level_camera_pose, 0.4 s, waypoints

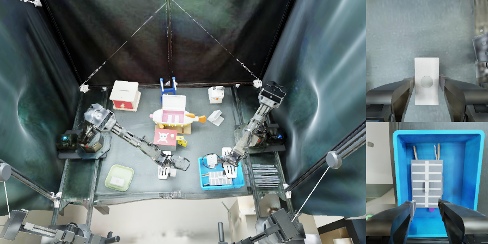R 220 1196 461, -17 99 -1, -6 0 100, 29. L -59 1299 491, 28 96 -2, -12 1 -99, 36. Camera 1340, 1 85 53, 100 -1 0
R555799365483599499494500600029 L485825373528596498488501401036

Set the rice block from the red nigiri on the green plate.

R555799365483599499494500600030 L448818373529596494480500402025
